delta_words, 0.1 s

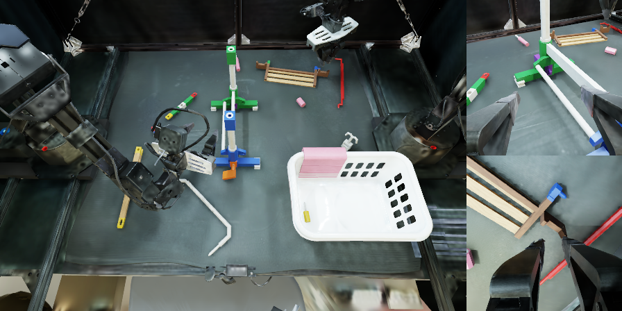R 271 608 674, 2 100 1, 87 -2 49, 15. L -87 570 398, 40 13 91, 92 -4 -40, 59. Camera 674, -2 87 50, 100 2 0

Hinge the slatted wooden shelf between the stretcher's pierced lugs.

R left 26 up 6 away 11 tipaway 1 ccw 11 close 1 L right 0 tipaway 0
